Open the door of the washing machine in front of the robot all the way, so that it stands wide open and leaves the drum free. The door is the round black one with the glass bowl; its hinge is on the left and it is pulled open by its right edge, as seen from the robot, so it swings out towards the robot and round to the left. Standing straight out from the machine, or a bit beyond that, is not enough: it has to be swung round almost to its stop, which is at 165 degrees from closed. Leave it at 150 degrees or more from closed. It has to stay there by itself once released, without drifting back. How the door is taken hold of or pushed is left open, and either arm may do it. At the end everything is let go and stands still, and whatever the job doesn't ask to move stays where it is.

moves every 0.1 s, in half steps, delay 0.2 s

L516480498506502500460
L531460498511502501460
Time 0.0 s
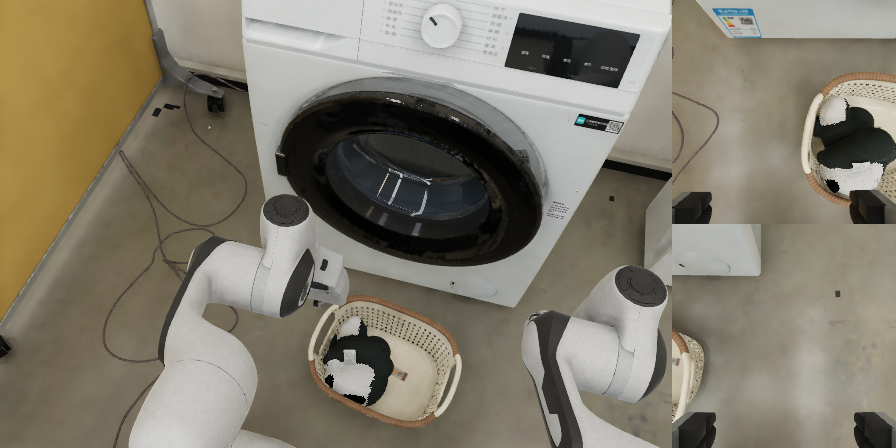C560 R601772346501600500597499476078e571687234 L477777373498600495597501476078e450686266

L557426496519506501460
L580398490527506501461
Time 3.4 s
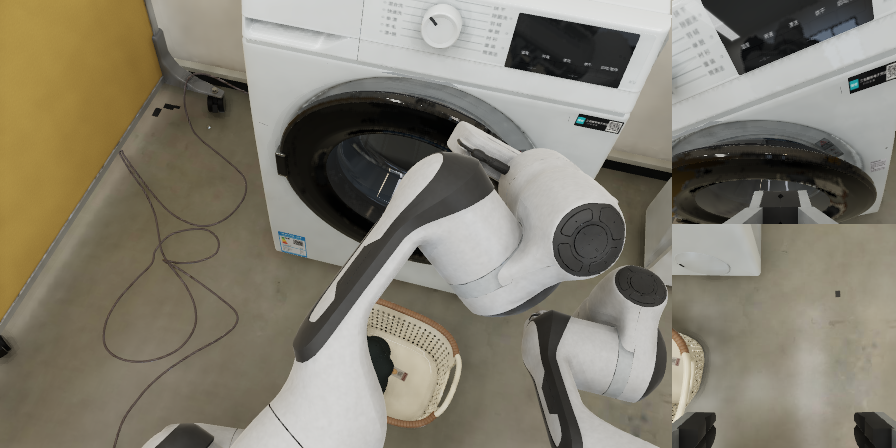C560 R601772346501600500597499476078e571687234 L555673379500564577588536470000e467685270

hold
L510506516499500502500
L521512532495498503500
L534526560492496508500
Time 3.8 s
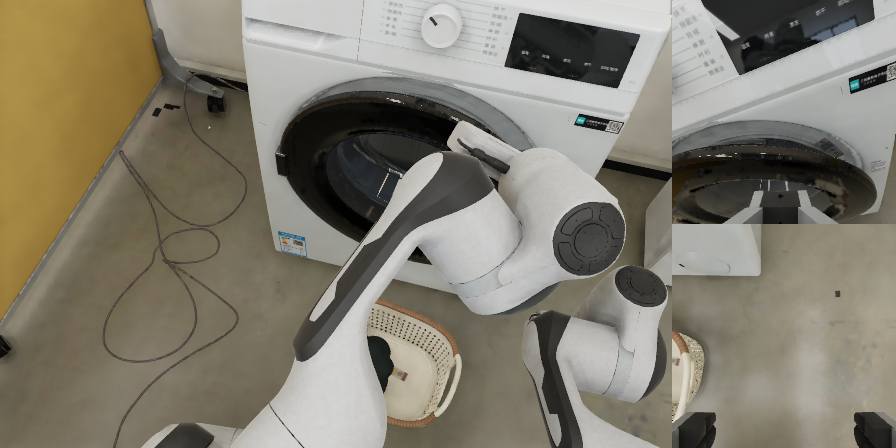C560 R601772346501600500597499476078e571687234 L555673379500564577588536470000e468685270

L545534581486494510500
L549544597483494513500
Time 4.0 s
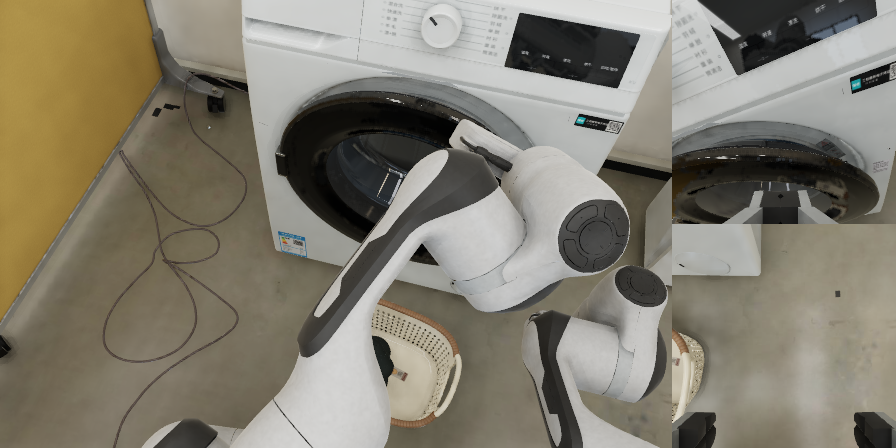C560 R601772346501600500597499476078e571687234 L556675382497564576588538471000e469684273

L549548603478492512500
L538546593478494510500
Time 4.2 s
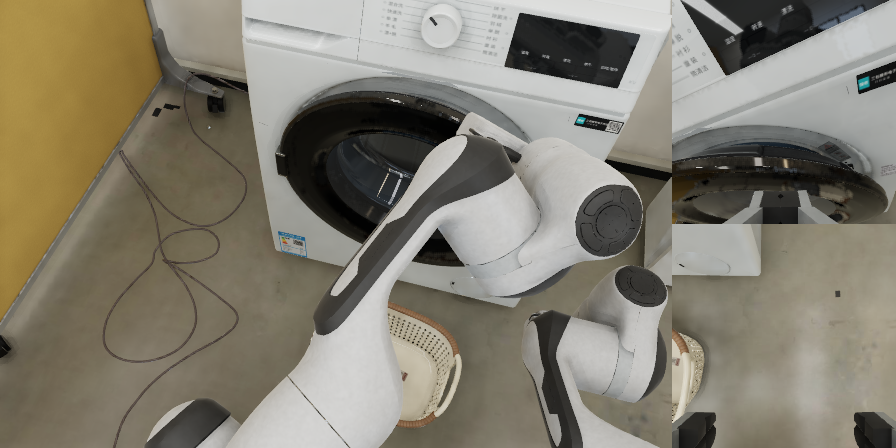C560 R601772346501600500597499476078e571687234 L559678388492566575587542473000e472683281

L528544579477494508500
L513542559483498504500
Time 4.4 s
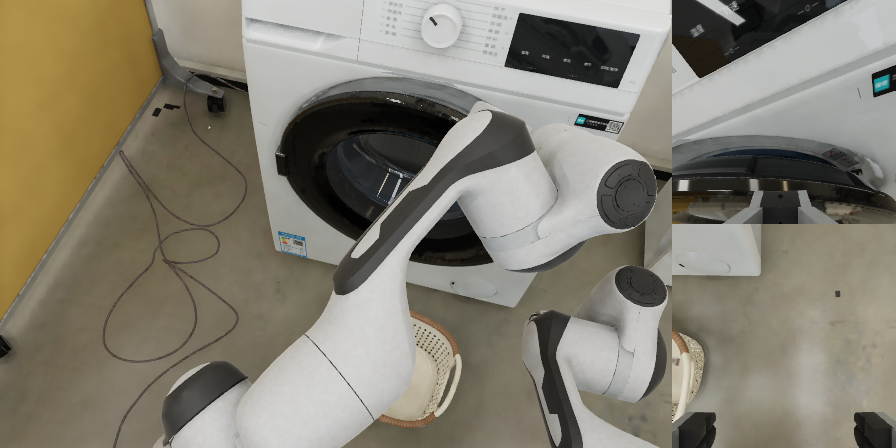C560 R601772346501600500597499476078e571687234 L561682395486569571586545474000e474682291

L502542541488502501500
L495540520492504500500
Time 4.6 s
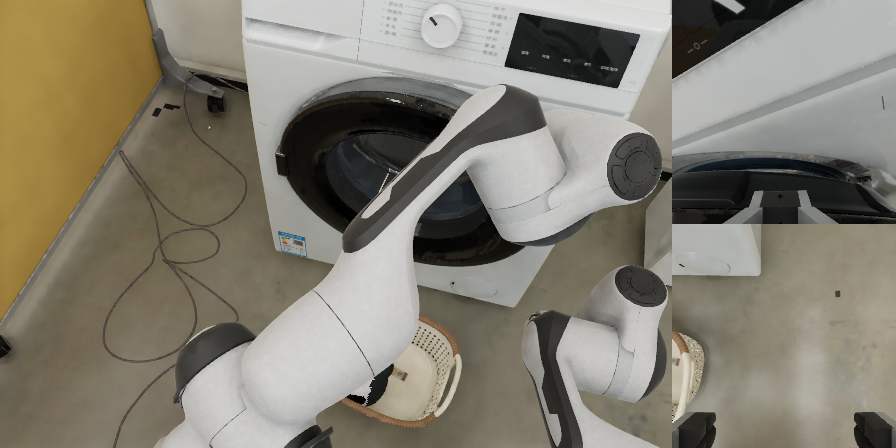C560 R601772346501600500597499476078e571687234 L561685401483571568585545474000e475682300

L489536505
L491532490
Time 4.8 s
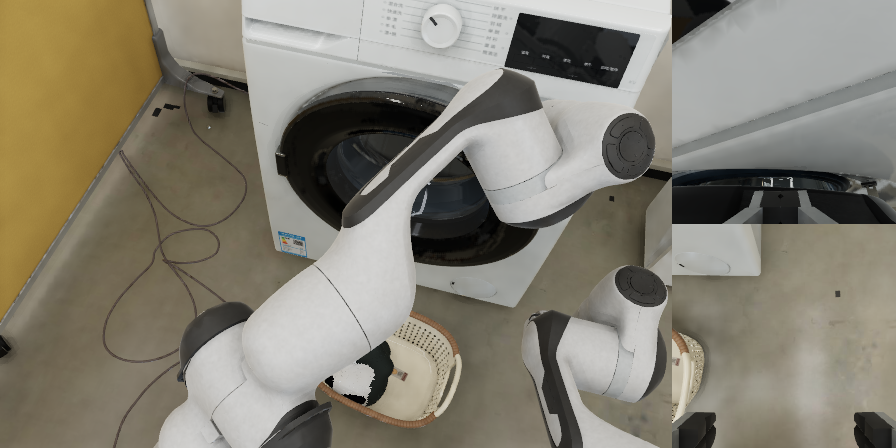C560 R601772346501600500597499476078e571687234 L560688405483574566586544473000e475682304

L489532482
L484524469499506496500
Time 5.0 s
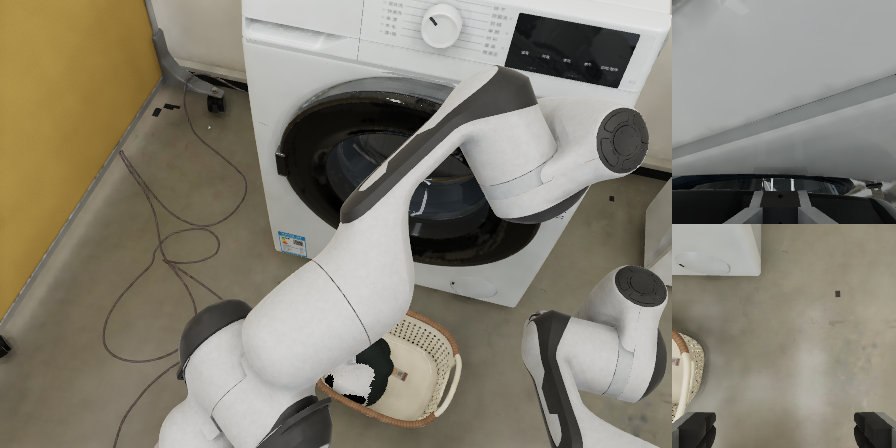C560 R601772346501600500597499476078e571687234 L560690405483574565586543473000e475682304

L481516457498506490500
L474508439495504487500
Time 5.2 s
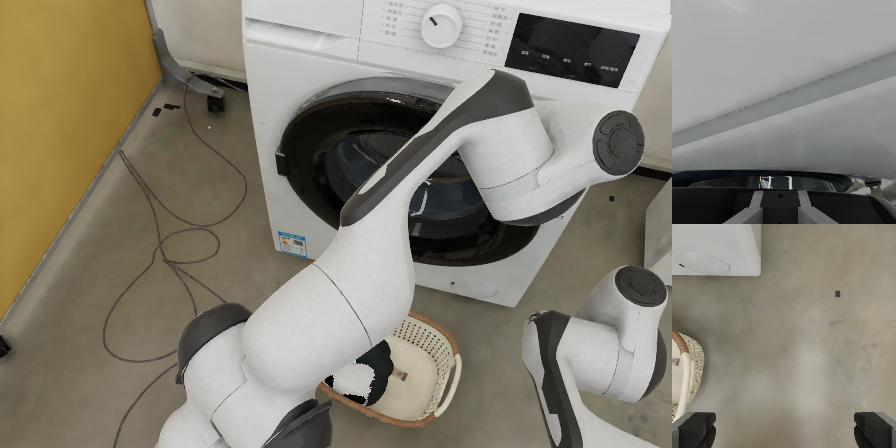C560 R601772346501600500597499476078e571687234 L560691404484575564586542473000e474682301

L465508420492502485500
L450506399487502483500
